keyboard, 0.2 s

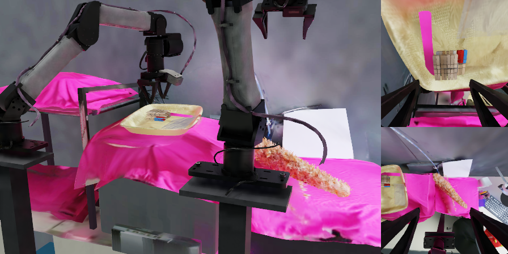R 237 -16 939, 18 87 47, 93 1 -37, 90. L -115 188 1229, 2 100 2, -38 2 -92, 90. Camera 591, 0 23 97, 100 0 0

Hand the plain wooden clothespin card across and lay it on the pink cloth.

-
